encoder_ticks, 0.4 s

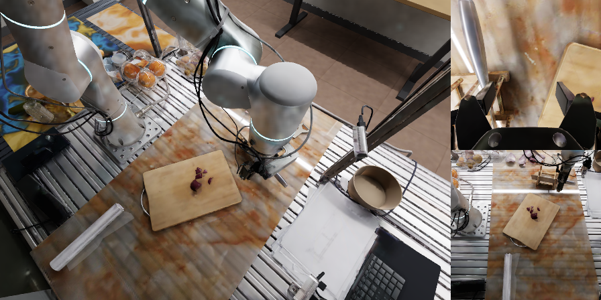R joints 32 -24 -3 110 3 44 41, 559 189 108, -1 1 -100, -26 -97 -1, 76. Camera 658 -83 790, -31 34 -89, 75 67 0
2408,1770,2010,3297,2087,2548,2514,76

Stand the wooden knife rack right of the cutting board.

2474,1765,2048,3215,2053,2476,2603,76
